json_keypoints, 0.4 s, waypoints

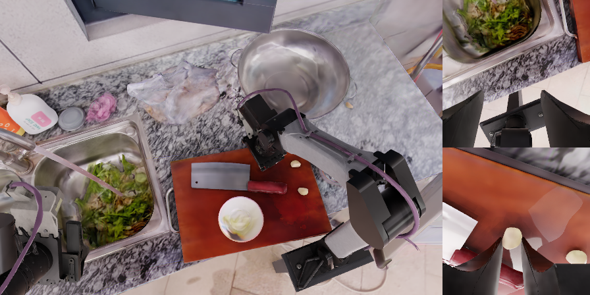R 279 -239 49, 17 3 -98, 17 -99 0, 20. L 188 227 272, 53 -23 -82, -41 -91 -1, 64. Camera 46 -25 859, 37 -13 -92, -34 -94 0
{"right": {"points": [258.5, -242.2, 166.8, 275.8, -219.1, 48.6, 282.6, -258.8, 48.7]}, "left": {"points": [125.0, 254.8, 369.9, 171.1, 188.3, 271.7, 205.8, 265.2, 272.2]}}

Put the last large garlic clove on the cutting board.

{"right": {"points": [257.5, -238.8, 166.5, 275.0, -224.3, 48.2, 278.9, -243.9, 48.1]}, "left": {"points": [125.1, 254.9, 369.9, 171.0, 188.5, 271.6, 205.7, 265.3, 272.1]}}
